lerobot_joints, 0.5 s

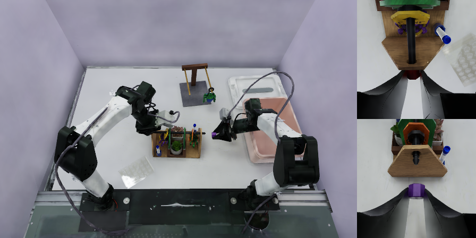R joints 2 87 51 -44 -66 -79, 256 -155 109, 4 91 -41, 100 -5 -1, 23. L joints -30 94 78 -65 19 61, 263 131 125, -2 -35 -94, -100 3 1, 21. Camera -174 6 948, 52 0 -86, 0 -100 0
{"right_j1.pos": 2.1, "right_j2.pos": 86.9, "right_j3.pos": 50.6, "right_j4.pos": -44.1, "right_j5.pos": -65.5, "right_j6.pos": -78.7, "right_grip.pos": 25, "left_j1.pos": -29.7, "left_j2.pos": 94.2, "left_j3.pos": 78.4, "left_j4.pos": -64.8, "left_j5.pos": 18.9, "left_j6.pos": 61.3, "left_grip.pos": 23}

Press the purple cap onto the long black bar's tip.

{"right_j1.pos": 3.2, "right_j2.pos": 86.4, "right_j3.pos": 50.8, "right_j4.pos": -41.6, "right_j5.pos": -70.1, "right_j6.pos": -76.4, "right_grip.pos": 0, "left_j1.pos": -29.7, "left_j2.pos": 94.2, "left_j3.pos": 78.4, "left_j4.pos": -64.8, "left_j5.pos": 18.9, "left_j6.pos": 61.3, "left_grip.pos": 0}
